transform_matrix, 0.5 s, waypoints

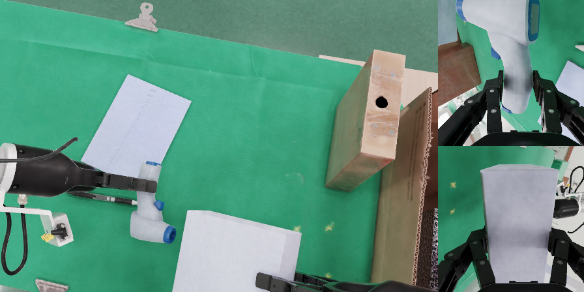R 314 -139 192, 6 88 -46, -22 46 86, 64. L 428 101 98, 18 -74 -65, 6 67 -74, 37. Camera 283 -66 895, 29 6 -95, 21 -98 0
right matrix: -0.973 -0.224 0.063 0.314 -0.050 0.464 0.884 -0.139 -0.227 0.857 -0.463 0.192; gripper: 0.064
left matrix: -0.981 0.061 0.183 0.428 -0.096 0.670 -0.736 0.101 -0.167 -0.740 -0.652 0.098; gripper: 0.037

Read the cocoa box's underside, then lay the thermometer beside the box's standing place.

right matrix: -0.919 0.388 0.065 0.337 0.299 0.583 0.756 -0.181 0.255 0.714 -0.652 0.225; gripper: 0.022
left matrix: -0.969 -0.194 0.151 0.461 -0.245 0.811 -0.531 0.013 -0.019 -0.552 -0.834 0.064; gripper: 0.000
